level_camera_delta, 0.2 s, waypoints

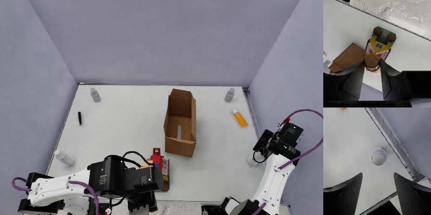R 444 795 304, 34 82 45, 80 0 -60, 60. L -49 695 124, 35 92 -15, -92 31 -26, 29. Camera 980, -1 83 56, 100 1 0

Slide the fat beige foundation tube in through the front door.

R501500500500499500499 L505545452494522522471
